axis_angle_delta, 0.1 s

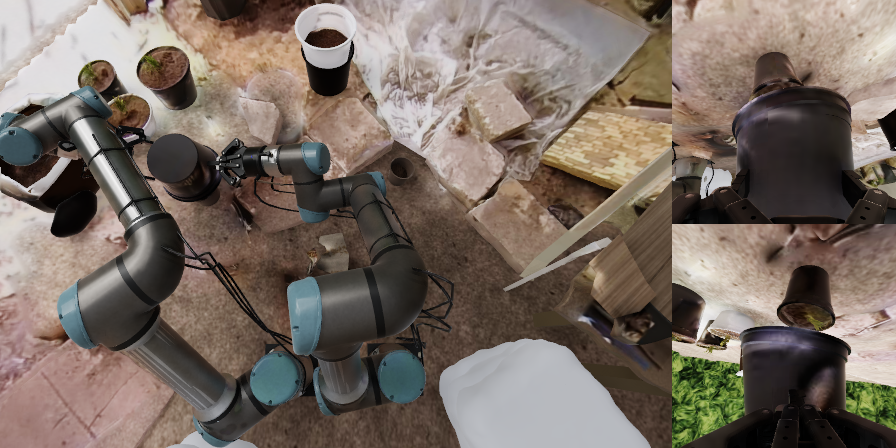R 530 324 227, 13 93 -36, -99 8 -15, 0. L 537 470 228, -1 -84 -55, 98 -11 15, 88. Camera 80 -3 1160, 29 1 -96, -1 -100 -1

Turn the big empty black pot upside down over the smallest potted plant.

right position: -0.3 0.3 -1.0; rotation: 0.76 0.60 0.24 0.5; gripper: 0.0
left position: 0.0 -0.2 -0.9; rotation: -0.01 0.99 -0.11 0.4
